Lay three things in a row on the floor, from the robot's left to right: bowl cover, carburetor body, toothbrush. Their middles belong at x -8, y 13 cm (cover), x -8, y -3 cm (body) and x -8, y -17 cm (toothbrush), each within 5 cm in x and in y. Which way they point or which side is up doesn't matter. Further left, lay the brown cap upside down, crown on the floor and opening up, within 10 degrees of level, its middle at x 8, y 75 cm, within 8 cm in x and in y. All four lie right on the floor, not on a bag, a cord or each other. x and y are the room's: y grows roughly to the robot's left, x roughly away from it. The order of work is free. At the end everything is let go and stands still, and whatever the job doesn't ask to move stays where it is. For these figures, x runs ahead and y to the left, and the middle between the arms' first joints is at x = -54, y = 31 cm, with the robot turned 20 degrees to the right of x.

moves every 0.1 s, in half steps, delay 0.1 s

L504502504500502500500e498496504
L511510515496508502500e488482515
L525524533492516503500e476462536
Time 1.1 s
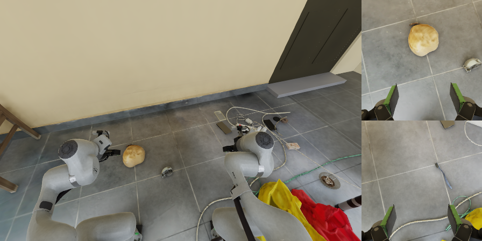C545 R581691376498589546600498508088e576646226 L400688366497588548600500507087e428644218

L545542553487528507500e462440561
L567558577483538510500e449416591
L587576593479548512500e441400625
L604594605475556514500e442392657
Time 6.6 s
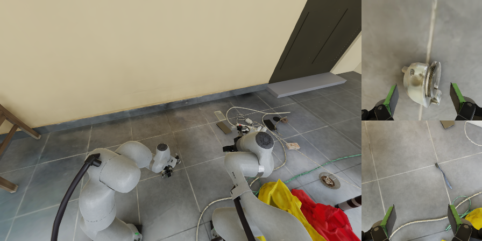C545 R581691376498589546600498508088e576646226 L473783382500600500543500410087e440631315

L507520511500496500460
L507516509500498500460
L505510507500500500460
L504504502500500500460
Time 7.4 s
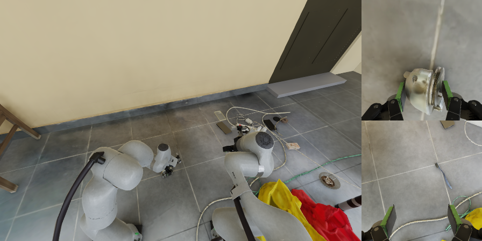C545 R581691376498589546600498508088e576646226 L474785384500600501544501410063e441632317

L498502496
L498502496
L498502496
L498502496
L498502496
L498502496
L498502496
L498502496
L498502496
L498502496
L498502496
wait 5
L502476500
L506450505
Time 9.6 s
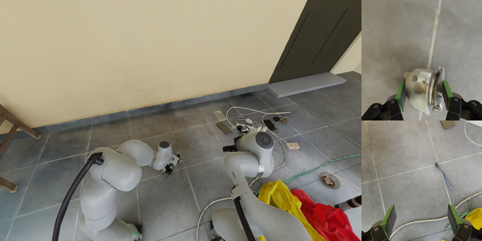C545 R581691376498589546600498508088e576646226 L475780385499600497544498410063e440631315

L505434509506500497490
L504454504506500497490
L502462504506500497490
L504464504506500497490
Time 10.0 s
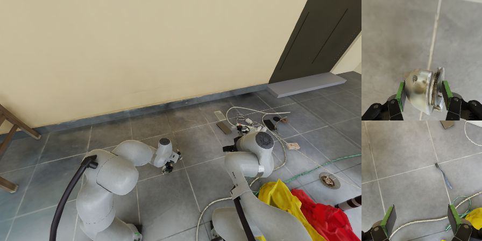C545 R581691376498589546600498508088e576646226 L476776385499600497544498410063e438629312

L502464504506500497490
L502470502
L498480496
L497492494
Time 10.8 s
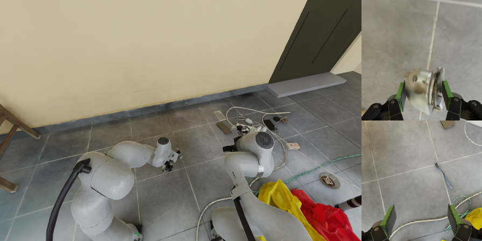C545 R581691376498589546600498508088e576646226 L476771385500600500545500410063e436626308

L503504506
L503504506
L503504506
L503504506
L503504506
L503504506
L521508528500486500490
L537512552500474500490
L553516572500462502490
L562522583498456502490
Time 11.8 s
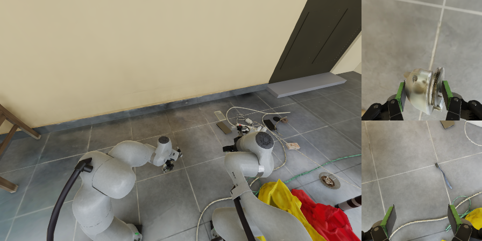C545 R581691376498589546600498508088e576646226 L478770389501600501550500413063e437627310

L553524570498460504490
L553530572496460504490
L547530569496460504490
L544528565498462504490
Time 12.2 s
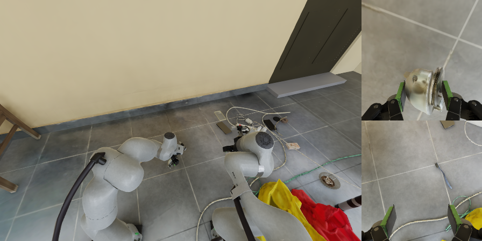C545 R581691376498589546600498508088e576646226 L487773400501600501567500426063e443633318

L533536552498470504490
L523542534498478504490
L514544523498482502490
L508542517498486502490
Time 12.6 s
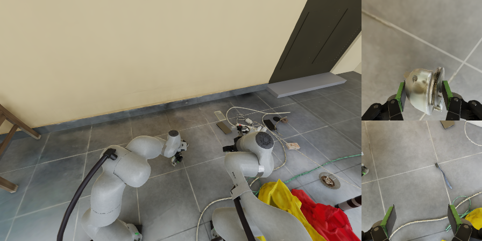C545 R581691376498589546600498508088e576646226 L492777405501600501574500433063e447638323

L507534515500488502490
L505526515502490502490
L505524513502490502490
L503522512502492502490
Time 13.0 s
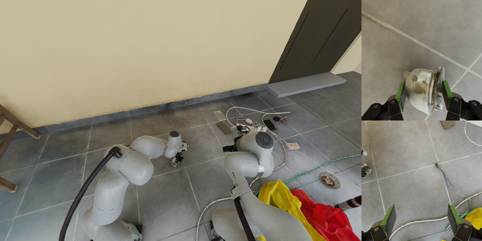C545 R581691376498589546600498508088e576646226 L492782406501600499576499435063e449642326

L503524510502492502490
L503524510502492502490
L503520508502494500490
L503514508502494500490
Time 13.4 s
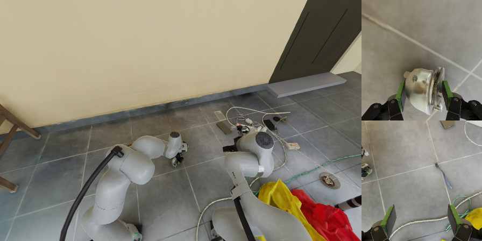C545 R581691376498589546600498508088e576646226 L492784407500600499576499435063e450643327

L503510508502494500524
L503506508502494502524
L503506508502494502524
L501506508502494502517
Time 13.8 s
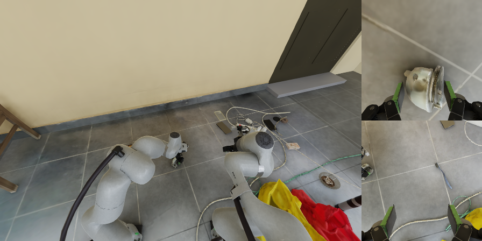C545 R581691376498589546600498508088e576646226 L493784407501600500577499436084e450643328

L500508504
L498510502
L498508502
L498504502
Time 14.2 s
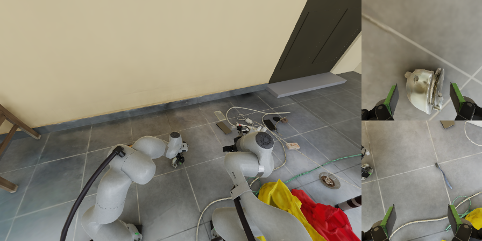C545 R581691376498589546600498508088e576646226 L493785407500600500578500437087e451644328

hold
hold
hold
hold
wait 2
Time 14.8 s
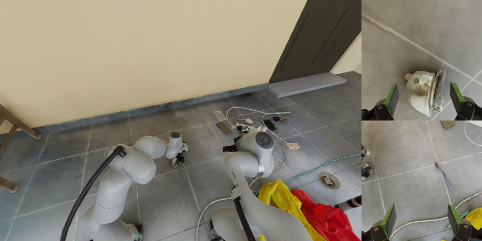C545 R581691376498589546600498508088e576646226 L493785408500600500578500438087e451644328

hold
hold
L500464498
L500430498
L498388498500500500460
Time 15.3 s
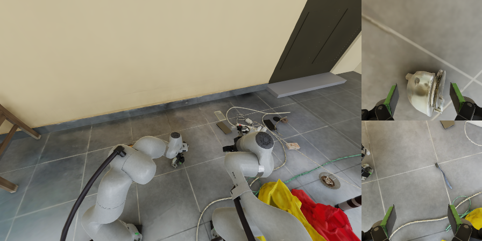C545 R581691376498589546600498508088e576646226 L493784409500600501578501437087e450643327

L495356491498500500460
L493340485496500500460
L492338481496500500472
L490386479496500502489
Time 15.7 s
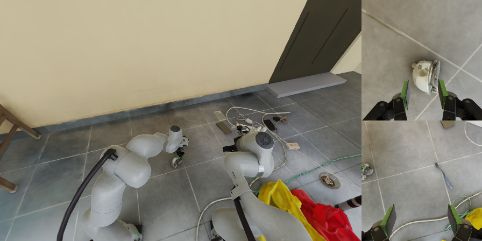C545 R581691376498589546600498508088e576646226 L494766410501600501578500438049e447637322

L490436481498500502494
L492478481
L494502481
L494508481
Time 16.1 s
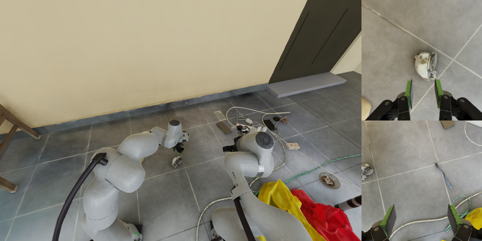C545 R581691376498589546600498508088e576646226 L493754410501600502578501438040e443632316

L494506483
L495502487
L497498492
L498496496
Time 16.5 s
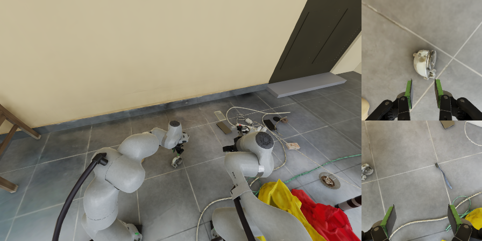C545 R581691376498589546600498508088e576646226 L493756408500600501578500438040e443632316

L498496498
L498496498
L498496498
L500496498
L500496498
L500496498
L500496498
L498496498
hold
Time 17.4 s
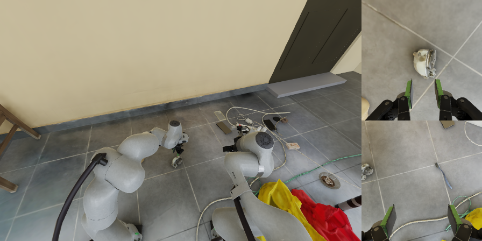C545 R581691376498589546600498508088e576646226 L493755408500600500578500438040e443632316

hold
hold
hold
hold
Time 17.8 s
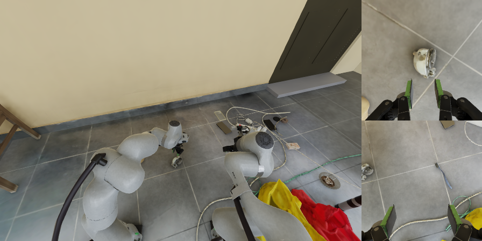C545 R581691376498589546600498508088e576646226 L492755408500600500578500438040e443632316

hold
L498500504e500502502
L491500509500492500500e497502506
L480502520500482500500e495504510
L465502533500470500500e492506517
L449504547500458500500e487510525
L434504562500446500500e483514532
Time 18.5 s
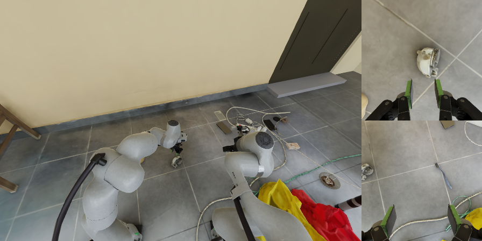C545 R581691376498589546600498508088e576646226 L489755409499600501584501445040e442632316

L422506573500436498500e480518540
L413508584500428500500e477522546
L405512589500422500500e477528554
L396518594498416500500e474534560
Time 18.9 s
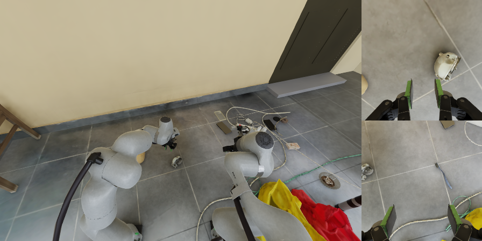C545 R581691376498589546600498508088e576646226 L473754419499600501598501480040e438632319

L386524595498410500500e469538565
L378526596498406500500e465542569
L370528594498402498500e459542568
L363528589500400498500e455544566
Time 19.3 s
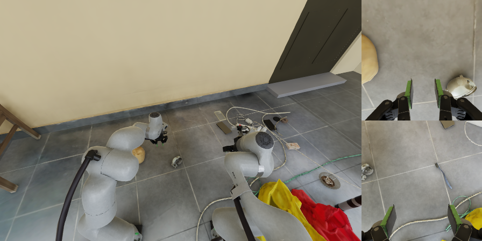C545 R581691376498589546600498508088e576646226 L453755429499600501596501529040e432634324

L357526584500398498500e450544563
L354526576498398498500e446546561
L350526570498398498500e442546559
L351528564498400498500e440546554
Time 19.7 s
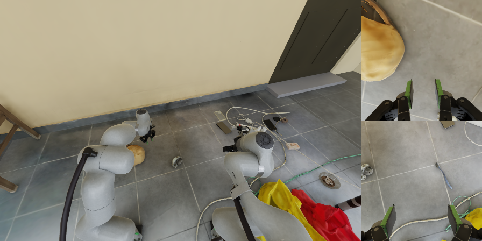C545 R581691376498589546600498508088e576646226 L428756438498600501567501574040e425638329

L352528556498404498500e439548552
L357530548498408496500e437546548
L361528543500412496500e438546542
L370528537500416496500e438544538
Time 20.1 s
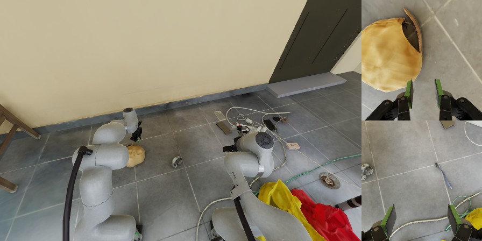C545 R581691376498589546600498508088e576646226 L406757441498600500529500596040e418640333

L382526531500424496500e442544534
L395526528498432496500e447542531
L409526525498442496500e451540529
L425524523498452496500e457538528
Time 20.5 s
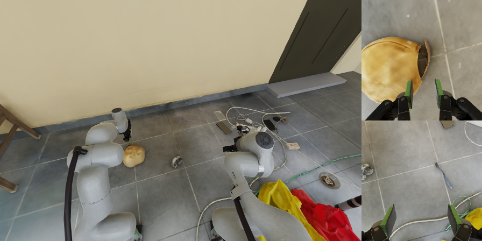C545 R581691376498589546600498508088e576646226 L385758442498600500486500599040e410643335

L444524523500462498500e463536525
L464522523500474498500e472532523
L482520524500484498500e480528522
L494520523500492498500
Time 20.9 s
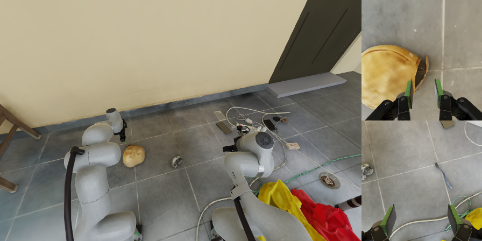C545 R581691376498589546600498508088e576646226 L378759442499600500472500596040e407644335

L498520524
L496520524
L494520523
L494520523
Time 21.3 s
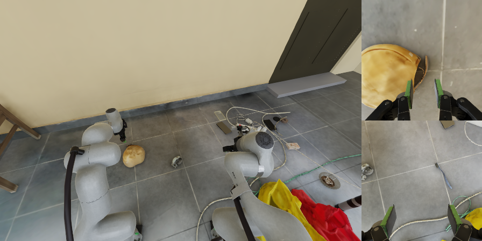C545 R581691376498589546600498508088e576646226 L378759442499600500470500596040e406645336

L494518522
L494512518
L495504512
L498496504
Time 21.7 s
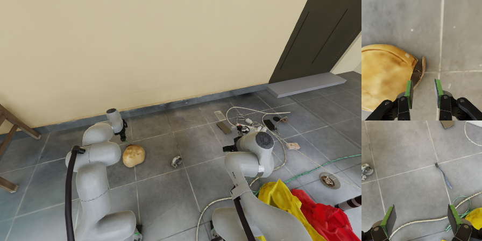C545 R581691376498589546600498508088e576646226 L377762445500600500469500595040e405648338

L502492500
L504492496
L505494494
L503496492
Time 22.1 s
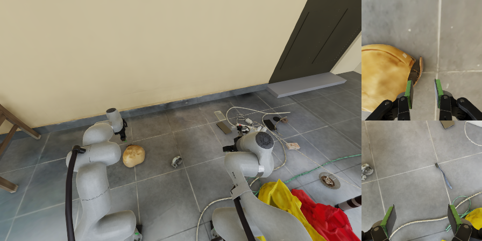C545 R581691376498589546600498508088e576646226 L377762446500600500469500595040e404649338

L501496492
L501496492
L501496492
L501496492
L501496492
L499524490500496500477
L497550488500494500477
L497566492500494500479
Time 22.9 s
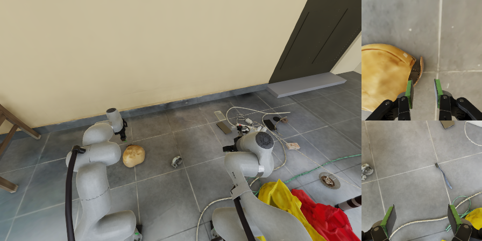C545 R581691376498589546600498508088e576646226 L378763444500600499468501595022e404649339

L494574499502496500495
L493576509
L493576513
L492572515
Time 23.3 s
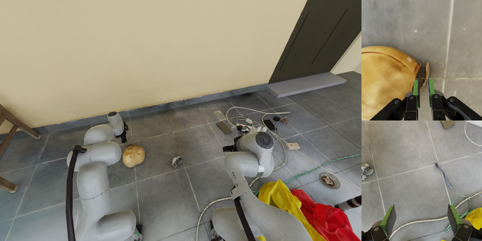C545 R581691376498589546600498508088e576646226 L378770442500600498467502594017e404650340

L492566517
L492556517
L492542517
L492536517
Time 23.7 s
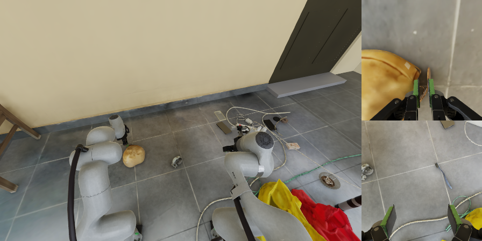C545 R581691376498589546600498508088e576646226 L378778442500600498467502594017e404653342

L492532519
L492534517
L492540517
L492544517
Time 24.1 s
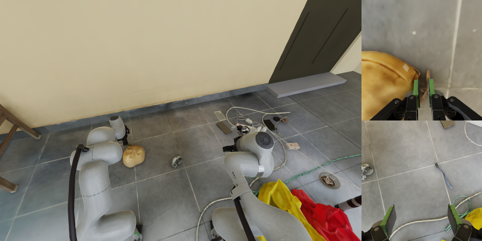C545 R581691376498589546600498508088e576646226 L378780442500600498467502594017e403655343

L492544517
L492536517
L492528517
L492522519
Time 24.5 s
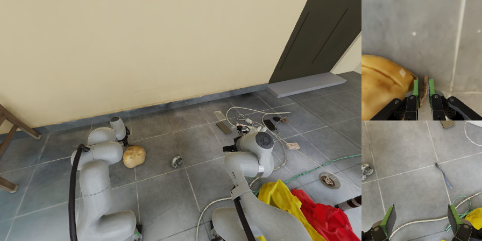C545 R581691376498589546600498508088e576646226 L378783442500600498467502594017e403656343

L492520519
L492520519
L492518519
L494514516502498500483
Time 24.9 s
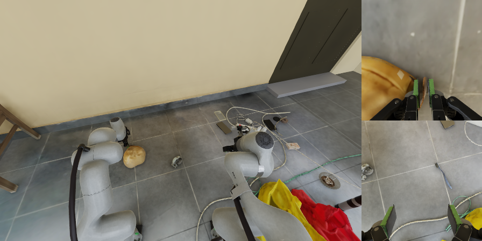C545 R581691376498589546600498508088e576646226 L378784442500600499467501594017e403656344

L497508512502498500483
L499502508500500500484
L502498504500500500493
L502498500500500500493
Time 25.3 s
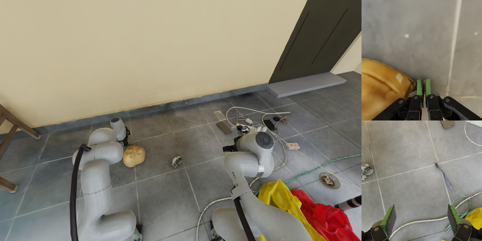C545 R581691376498589546600498508088e576646226 L377785444499600500467500594007e403658345

L502498498500500500493
L502498496
L502498496
L502498496
L502498496
L502498496
L502498496
L504498496
L502498496
L502498496
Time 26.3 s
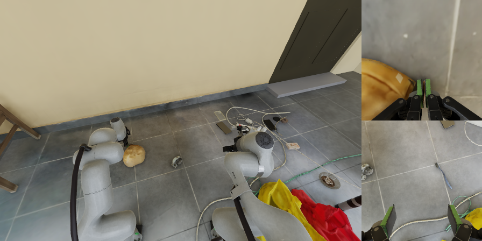C545 R581691376498589546600498508088e576646226 L377785445499600500467500594007e403658345

L502498496
L502498496
L502498496
L502498496
L502498496
L502498496
L502498496
L502498496
L512484497500510498493
L522472498500520498493
L536472500500534498493
L544476500500544500493
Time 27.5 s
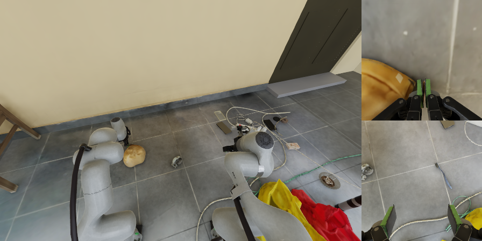C545 R581691376498589546600498508088e576646226 L379784445500600500473500596007e404658345

L546482499498550500493
L544488498498554502493
L540492500498556504493
L538492500498556504493
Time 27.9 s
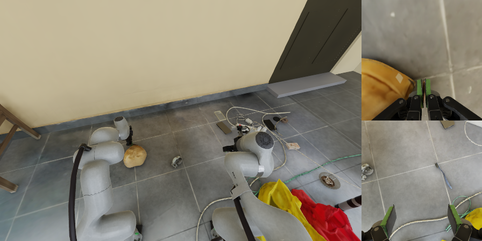C545 R581691376498589546600498508088e576646226 L388783445501600501497499600007e405656344

L536492500498556504493
L536492500500556504493
L536490500500556504493
L536490502500556504493
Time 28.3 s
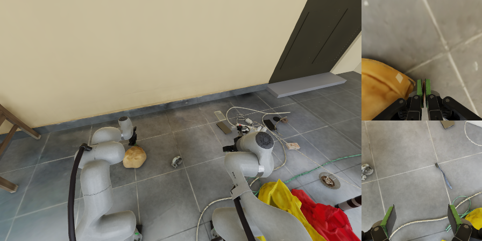C545 R581691376498589546600498508088e576646226 L395783446501600500520500598007e406656344

L536488504500554504493
L534488503500554504493
L534488503500554504493
L534490503500556504493
